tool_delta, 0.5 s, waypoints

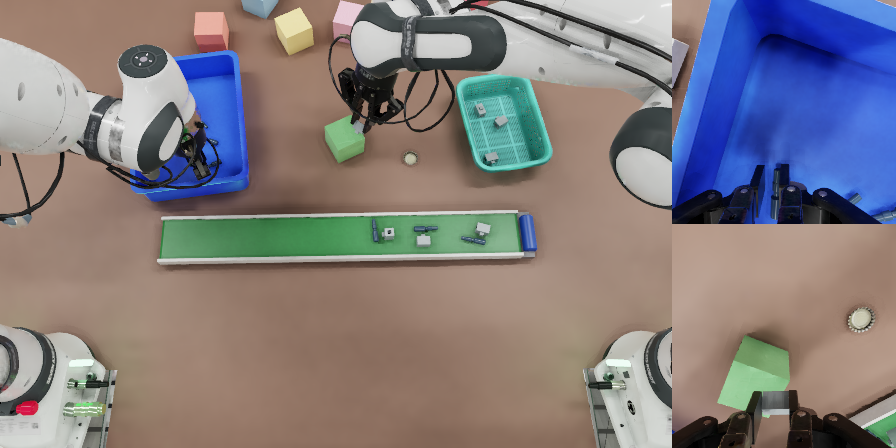R 33 935 545, -20 95 -25, 78 0 -62, 23. L -291 1013 492, 0 100 0, -46 0 89, 14. Camera 1038, -2 94 34, 100 2 0

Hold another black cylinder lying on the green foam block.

R520571488501585480477 L496504503500500501501
